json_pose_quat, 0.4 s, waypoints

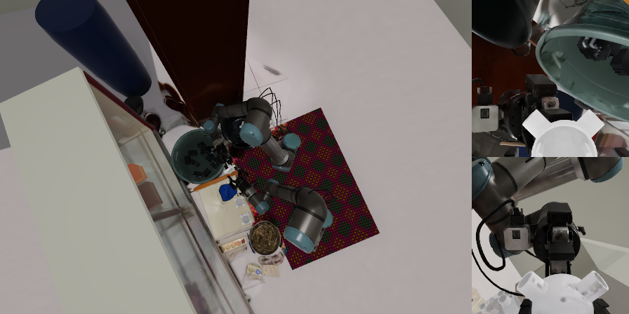R 451 -210 382, -10 99 12, 57 -4 82, 51. L 442 -178 391, 36 -88 -30, 74 47 -48, 76. Camera 450 -31 1459, -6 -21 -98, -95 30 -1
{"right": {"position": [0.451, -0.210, 0.382], "rotation": [0.255, -0.162, -0.643, -0.704], "gripper": 0.051}, "left": {"position": [0.442, -0.178, 0.391], "rotation": [0.386, 0.259, 0.765, -0.446], "gripper": 0.076}}

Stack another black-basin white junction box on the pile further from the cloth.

{"right": {"gripper": 0.011}, "left": {"position": [0.447, -0.193, 0.385], "gripper": 0.036}}
